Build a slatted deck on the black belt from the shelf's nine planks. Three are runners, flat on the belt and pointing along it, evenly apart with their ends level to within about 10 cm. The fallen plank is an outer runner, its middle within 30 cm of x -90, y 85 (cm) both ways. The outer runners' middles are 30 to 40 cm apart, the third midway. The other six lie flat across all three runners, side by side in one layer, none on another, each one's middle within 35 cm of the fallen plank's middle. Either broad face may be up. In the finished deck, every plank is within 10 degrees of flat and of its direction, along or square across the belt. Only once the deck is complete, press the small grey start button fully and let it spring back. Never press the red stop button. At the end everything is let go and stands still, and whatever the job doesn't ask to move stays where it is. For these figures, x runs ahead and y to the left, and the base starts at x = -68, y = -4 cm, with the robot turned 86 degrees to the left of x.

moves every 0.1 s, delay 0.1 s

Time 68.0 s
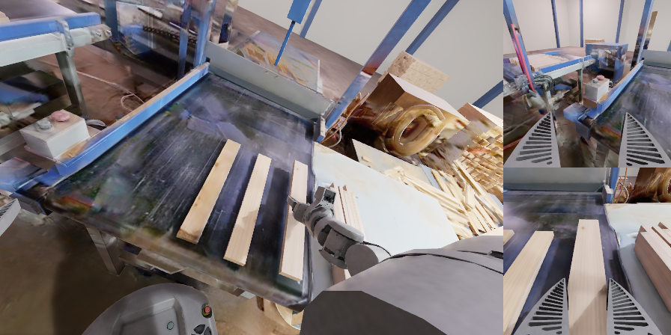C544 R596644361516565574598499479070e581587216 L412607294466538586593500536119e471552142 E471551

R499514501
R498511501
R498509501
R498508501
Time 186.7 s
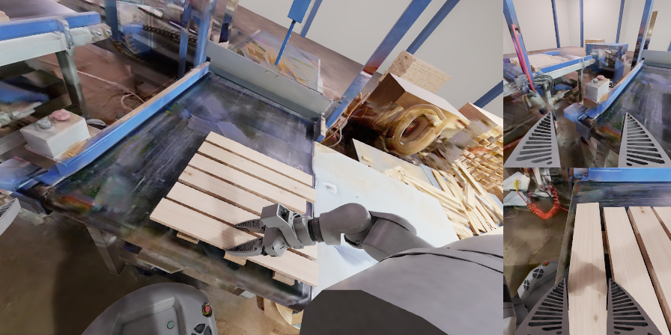C544 R534647316441580514523501597069e625550234 L412607294466538586593500536119e471552142 E471551

R499505502
R499505503
R500503503
R500501502
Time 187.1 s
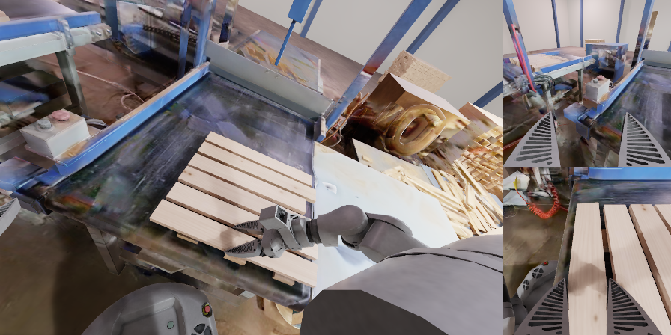C544 R534649316441580514523501597069e625551235 L412607294466538586593500536119e471552142 E471551

hold
hold
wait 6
R500500500500500500514 L498501510499501500460
R499500499500499500507 L495502519498502499460
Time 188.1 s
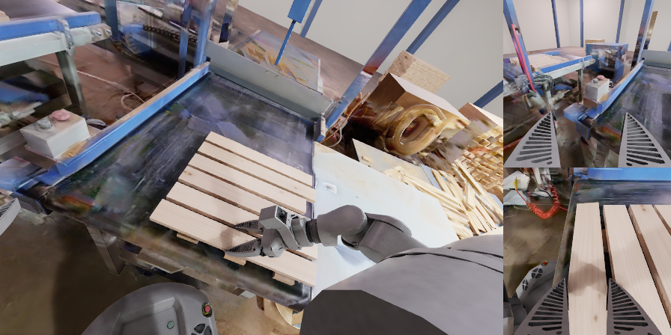C544 R534649316441579514523500597069e625551235 L412608294467538586593500536109e470554143 E471551

R499489499500499500506 L493499530497503499460
R500479498 L493498536497504499460
R501471495 L493495536498504499460
R503468494499501500500 L493495533498504499460
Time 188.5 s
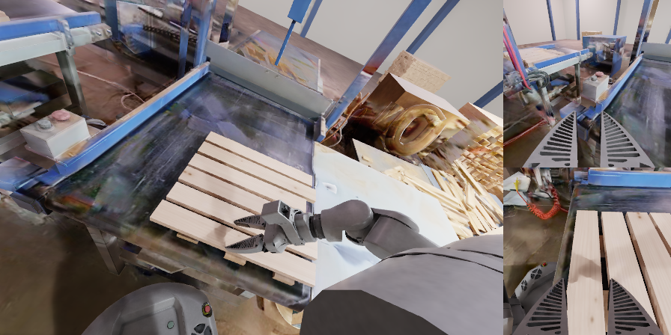C544 R534643317441579515522499597074e625550234 L409610304471544585594500533033e462571152 E471551

R503470493 L495495528498503500474
R509472493498503500500 L494495529498503500500
R516472493498505500500 L493497532498504499500
R515481493498504500500 L494497526499503500500
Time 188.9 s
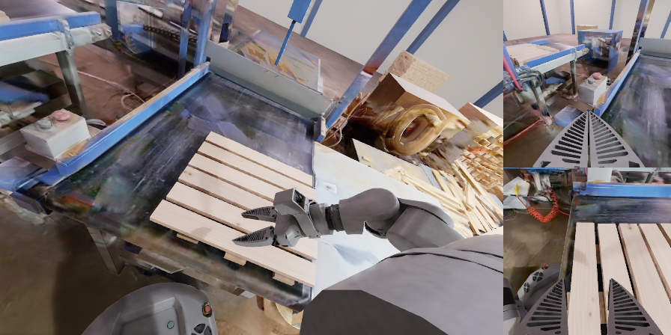C544 R537629317441579517525498597074e625547229 L407611315475549584596500529000e450588167 E471551

R520487493498506500500 L494497528498503500500
R528487494499508500500 L493501533496504499500
R534491493499510500500 L491498538496504499500e453512551
R536495493499511500500 L491497539497504500500
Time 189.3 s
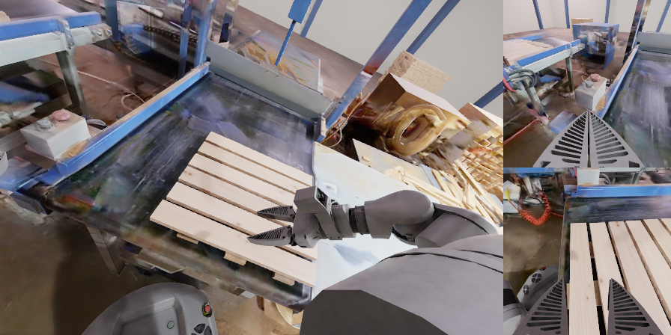C544 R546623316443579522534499594074e622543218 L405611326480553583597499524000e436596185 E471551

R537496493499511500500 L483499537495503501500
R538496493498511500500 L483500536494503501500
R537497494498510500500 L481500538494504501500e439473542
R534498495499509500500 L480498536495503502500e453476540
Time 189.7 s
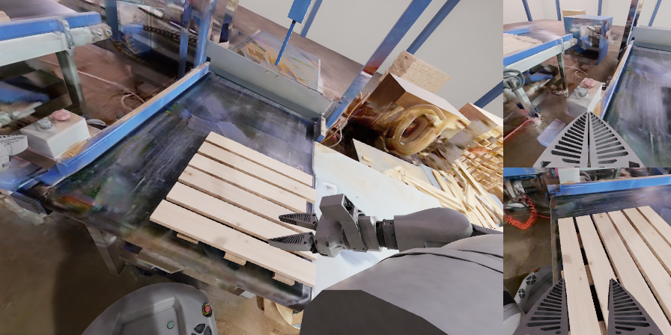C544 R561621315446579530548499588074e615538207 L403613340487558580598498518000e414592198 E471551

R523498495499507500500 L483495525498501502500
R518498496499505500500 L489495519499501501500
R517498496499505500500 L494498518498502500500
R516499496499504500500 L496499516e479481514
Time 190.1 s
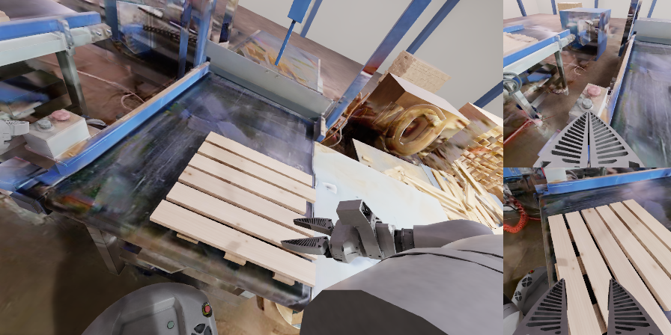C544 R570620315449579535556499583074e611537201 L398613350488562578599500515000e402585209 E471551

R513499496499503500500 L495499513499501500500e479479508
R510499497500503500500 L491498510499500501500
R507499497 L494498509
R506500497499502500500 L497499507499501500500e486484504
